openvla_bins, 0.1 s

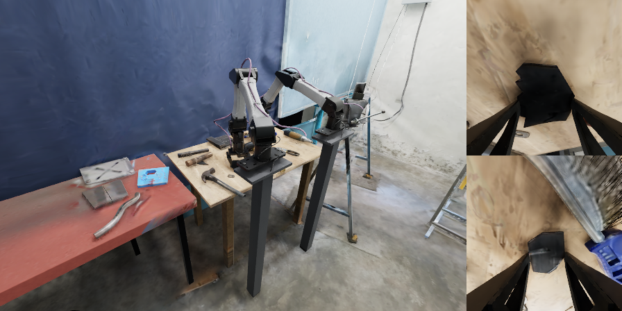R 206 -117 1473, 1 87 49, 51 -43 74, 50. L 27 49 1185, 0 88 48, 99 -8 13, 73. Camera 646, 0 -87 -50

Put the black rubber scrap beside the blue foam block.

128 124 126 128 128 128 19 128 124 126 128 128 128 92
